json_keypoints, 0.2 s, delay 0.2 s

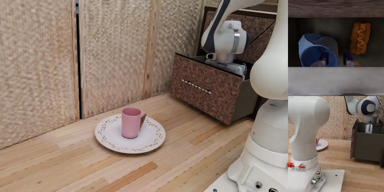R 355 -316 135, -7 0 -100, 99 -8 -7, 33. Camera -153 626 505, 68 -62 -41, -64 -76 9
{"arm": {"points": [363.2, -315.8, 255.0, 328.2, -313.7, 137.3, 380.8, -317.7, 133.5]}}

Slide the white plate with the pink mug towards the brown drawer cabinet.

{"arm": {"points": [364.1, -312.9, 307.4, 327.9, -309.9, 189.9, 381.6, -314.0, 185.7]}}
